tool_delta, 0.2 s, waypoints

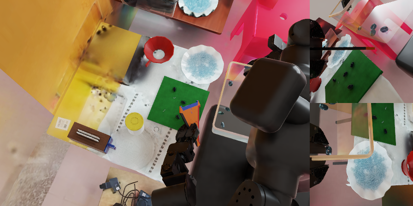R 385 1207 528, -66 75 3, 24 16 96, 6. L 134 1165 280, 32 51 80, -85 53 0, 4. Camera 1317, 0 95 31, 100 0 0

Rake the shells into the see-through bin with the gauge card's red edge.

R521510472501500499494 L490507490499499489496
